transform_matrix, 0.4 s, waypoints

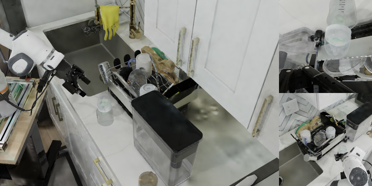R 515 -169 187, 72 -8 -69, -2 99 -13, 85. Camera 807 -1160 1106, -5 73 -68, 100 8 1
matrix: -0.697 -0.016 0.717 0.515 -0.103 0.992 -0.077 -0.169 -0.709 -0.127 -0.693 0.187; gripper: 0.085

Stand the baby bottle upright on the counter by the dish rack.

matrix: -0.703 -0.013 0.711 0.513 -0.099 0.992 -0.079 -0.169 -0.705 -0.126 -0.698 0.186
